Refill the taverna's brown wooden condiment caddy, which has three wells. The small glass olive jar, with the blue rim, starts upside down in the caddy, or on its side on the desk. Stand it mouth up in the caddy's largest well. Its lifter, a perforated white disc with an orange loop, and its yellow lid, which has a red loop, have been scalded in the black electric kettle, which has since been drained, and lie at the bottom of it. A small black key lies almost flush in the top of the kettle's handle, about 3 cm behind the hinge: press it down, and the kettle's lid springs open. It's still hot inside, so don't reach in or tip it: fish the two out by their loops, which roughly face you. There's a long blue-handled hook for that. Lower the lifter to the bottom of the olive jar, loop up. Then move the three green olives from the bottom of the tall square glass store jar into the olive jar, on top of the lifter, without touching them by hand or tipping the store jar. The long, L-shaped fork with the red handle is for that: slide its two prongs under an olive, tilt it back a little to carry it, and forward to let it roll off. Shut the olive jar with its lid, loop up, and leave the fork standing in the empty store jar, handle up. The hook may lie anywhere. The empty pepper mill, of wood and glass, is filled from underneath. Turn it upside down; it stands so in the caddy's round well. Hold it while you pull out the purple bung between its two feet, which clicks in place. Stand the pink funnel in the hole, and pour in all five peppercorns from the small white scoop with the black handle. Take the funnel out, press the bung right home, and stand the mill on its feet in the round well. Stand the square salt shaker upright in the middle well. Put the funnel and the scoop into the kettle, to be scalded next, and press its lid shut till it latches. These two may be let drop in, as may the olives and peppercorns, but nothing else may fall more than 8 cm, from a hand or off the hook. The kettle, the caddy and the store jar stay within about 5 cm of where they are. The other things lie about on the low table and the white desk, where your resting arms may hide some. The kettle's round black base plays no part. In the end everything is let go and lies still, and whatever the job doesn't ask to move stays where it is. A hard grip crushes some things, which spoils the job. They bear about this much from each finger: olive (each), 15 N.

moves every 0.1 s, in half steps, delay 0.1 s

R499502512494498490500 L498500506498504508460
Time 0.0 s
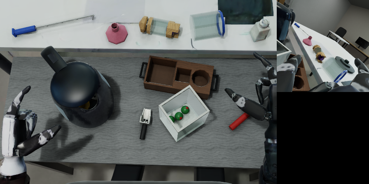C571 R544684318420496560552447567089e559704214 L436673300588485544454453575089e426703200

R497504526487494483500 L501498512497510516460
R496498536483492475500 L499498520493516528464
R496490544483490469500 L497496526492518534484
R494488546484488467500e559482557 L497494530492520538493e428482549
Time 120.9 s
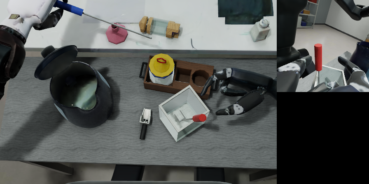C571 R527680303419510442441475577045e594682249 L445665359515591538540459582015e389657272

L463538516485484485490
L459540516485482487490
L455544518483480481490e526540495
L459538518485482485490e530544497
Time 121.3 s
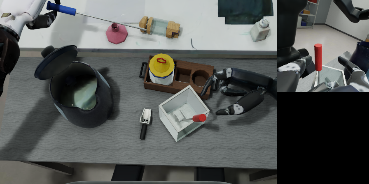C571 R527680303419510442441475577045e594682249 L437671362521593531527464589015e391661271

L461544514483482485490
L459550516483480483490
L461542516485480485490
L459548516485480485490e528528503
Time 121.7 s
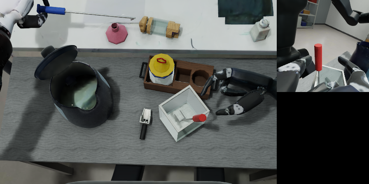C571 R527680303419510442441475577045e594682249 L430678365526593525514471595015e395666270

L455550518483478483490e534528506
L463548514485482483490
L463550514485482485490
L455552518483480485490
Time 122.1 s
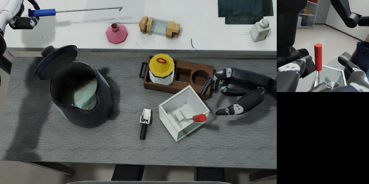C571 R527680303419510442441475577045e594682249 L420688369533593519496481598015e399670271

L461546516485482487490
L463540520487482487490e529504521
L465542520489482484490e533500524
L475540517489484484490
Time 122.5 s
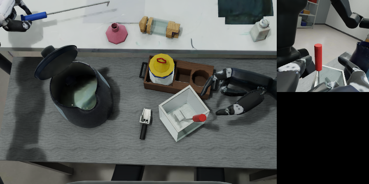C571 R527680303419510442441475577045e594682249 L411697371538591514483492598015e402670274

L484538511492490490490
L492532508496494494490
L498530506
L500520504
